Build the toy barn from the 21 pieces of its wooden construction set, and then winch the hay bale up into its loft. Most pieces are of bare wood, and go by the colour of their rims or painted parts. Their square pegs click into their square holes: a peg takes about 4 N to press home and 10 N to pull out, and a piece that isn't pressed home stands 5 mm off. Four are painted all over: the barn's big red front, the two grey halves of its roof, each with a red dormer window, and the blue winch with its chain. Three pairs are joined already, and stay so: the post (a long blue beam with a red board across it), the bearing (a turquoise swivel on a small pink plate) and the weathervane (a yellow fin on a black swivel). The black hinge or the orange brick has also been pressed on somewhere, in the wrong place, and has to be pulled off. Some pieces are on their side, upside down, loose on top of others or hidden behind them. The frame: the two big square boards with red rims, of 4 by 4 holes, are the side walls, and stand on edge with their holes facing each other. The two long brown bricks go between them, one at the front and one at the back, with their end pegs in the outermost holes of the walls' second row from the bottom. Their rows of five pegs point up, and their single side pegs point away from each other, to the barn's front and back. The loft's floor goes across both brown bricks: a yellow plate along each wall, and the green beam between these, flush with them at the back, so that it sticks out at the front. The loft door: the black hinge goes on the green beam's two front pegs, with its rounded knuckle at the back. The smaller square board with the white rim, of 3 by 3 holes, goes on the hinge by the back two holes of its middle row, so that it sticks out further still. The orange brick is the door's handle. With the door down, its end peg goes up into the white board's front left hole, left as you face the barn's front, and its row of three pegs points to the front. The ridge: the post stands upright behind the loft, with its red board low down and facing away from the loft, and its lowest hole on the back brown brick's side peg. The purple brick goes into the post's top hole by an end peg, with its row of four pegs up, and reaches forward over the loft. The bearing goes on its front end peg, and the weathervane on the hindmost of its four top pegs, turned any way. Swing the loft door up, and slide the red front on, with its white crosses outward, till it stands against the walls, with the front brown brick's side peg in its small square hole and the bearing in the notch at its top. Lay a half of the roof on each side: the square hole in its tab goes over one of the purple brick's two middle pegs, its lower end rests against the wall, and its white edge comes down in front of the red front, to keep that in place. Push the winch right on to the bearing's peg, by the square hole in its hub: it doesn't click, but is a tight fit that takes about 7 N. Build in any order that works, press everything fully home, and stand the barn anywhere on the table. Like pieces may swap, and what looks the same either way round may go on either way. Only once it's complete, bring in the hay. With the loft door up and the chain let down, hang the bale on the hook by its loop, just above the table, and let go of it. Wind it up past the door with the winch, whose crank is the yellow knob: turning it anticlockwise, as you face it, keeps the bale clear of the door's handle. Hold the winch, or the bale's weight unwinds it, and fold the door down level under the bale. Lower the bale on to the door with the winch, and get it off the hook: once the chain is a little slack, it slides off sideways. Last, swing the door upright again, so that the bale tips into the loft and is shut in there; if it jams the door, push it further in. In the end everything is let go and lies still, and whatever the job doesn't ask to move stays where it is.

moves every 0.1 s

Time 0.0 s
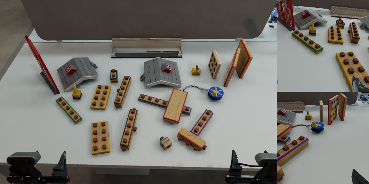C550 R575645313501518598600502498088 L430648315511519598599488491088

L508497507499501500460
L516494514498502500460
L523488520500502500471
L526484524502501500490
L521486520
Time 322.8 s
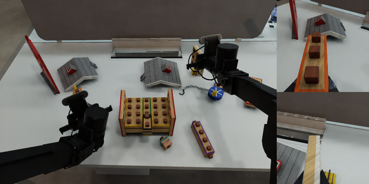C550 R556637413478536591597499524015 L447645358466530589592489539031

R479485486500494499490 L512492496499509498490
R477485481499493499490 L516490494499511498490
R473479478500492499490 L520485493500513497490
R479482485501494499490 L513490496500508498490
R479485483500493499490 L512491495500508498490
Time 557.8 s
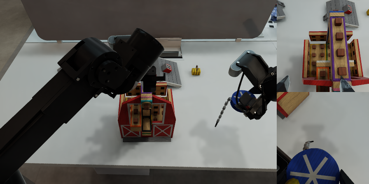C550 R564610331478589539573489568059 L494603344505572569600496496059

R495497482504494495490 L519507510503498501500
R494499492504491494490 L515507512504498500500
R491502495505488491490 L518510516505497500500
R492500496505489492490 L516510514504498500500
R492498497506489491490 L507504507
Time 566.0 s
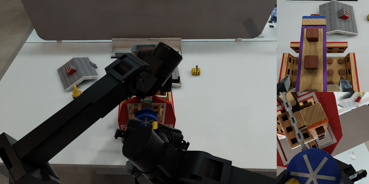C550 R499617321484548586408461504059 L503617358503569572600498498052

L500500500500500500460
L500500500500500500460
L500500500500500500470
L500500500500500499470
L500500500500500500470
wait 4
R502500503501499498490
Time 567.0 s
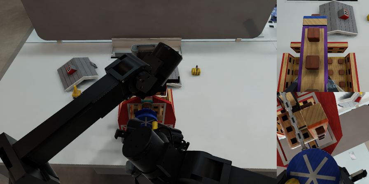C550 R499617322484548586408461504059 L503617358503569572600498498031

R503500506501499498490
R503501507501499498490
R501502503
R499502499
R499502498
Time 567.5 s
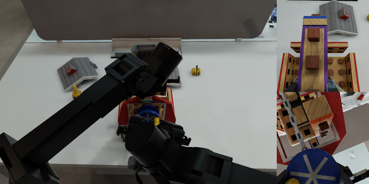C550 R500616324485547587407463503059 L503617358503569572600498498031

R499502499
R499502499
R499502498
R499502499
hold
hold
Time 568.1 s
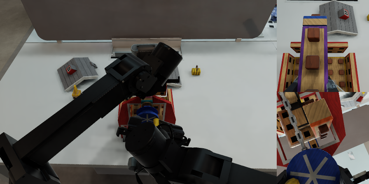C550 R500617324484547587407463503059 L503617358503569572600498498031

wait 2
R500499501
R500499503
R500499504
R500499505
R499499505
R499499505
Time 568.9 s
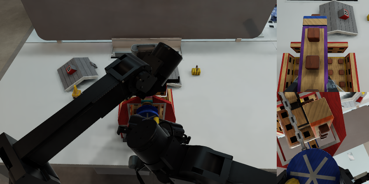C550 R500617325483548586407463502059 L503617358503569572600498498031

R500498504
R500498503
R500498502
R500498502
R500498502
R500498502
R500498501
R501498501
